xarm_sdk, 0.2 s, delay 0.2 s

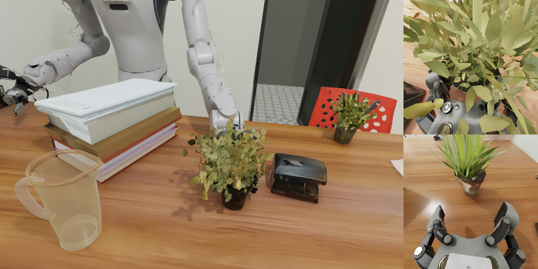R 382 -369 68, 96 -1 -29, -1 -100 0, 119. L 592 487 47, 94 19 -29, 20 -98 1, 92. Camera 1110 466 498, -86 -12 -50, -16 99 4
right.set_servo_cartesian([381.6, -368.5, 68.5, 179.9, -73.0, -0.4])
right.set_gripper_position(840)
left.set_servo_cartesian([592.1, 486.9, 47.2, 177.7, -73.2, 13.7])
left.set_gripper_position(651)

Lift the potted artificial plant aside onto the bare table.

right.set_servo_cartesian([381.7, -368.4, 68.5, 179.9, -73.0, -0.4])
right.set_gripper_position(850)
left.set_servo_cartesian([592.5, 488.0, 48.7, 180.2, -73.2, 11.4])
left.set_gripper_position(787)
